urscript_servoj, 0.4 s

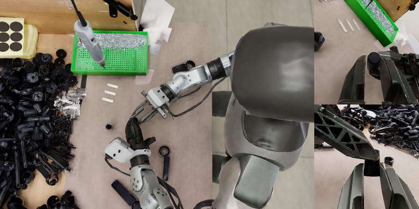R joints -20 -12 33 9 7 -12 23, 264 62 66, 54 84 -7, 84 -53 4, 16. L joints -27 72 -46 -13 -92 5 -19, 268 77 78, 51 -80 -32, -53 -58 61, 16. Camera 167 162 756, 7 -23 -97, -95 -30 0
servoj([-0.3461, -0.2008, 0.5820, 0.1528, 0.1174, -0.2116, 0.4013]) # right
rq_move(206) # right
servoj([-0.4653, 1.2550, -0.8082, -0.2251, -1.6028, 0.0866, -0.3358]) # left
rq_move(206) # left

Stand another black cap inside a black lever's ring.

servoj([-0.3142, -0.2338, 0.5746, 0.1187, 0.1290, -0.2193, 0.4171]) # right
rq_move(134) # right
servoj([-0.4607, 1.2823, -0.8006, -0.2311, -1.6205, 0.0978, -0.3581]) # left
rq_move(255) # left
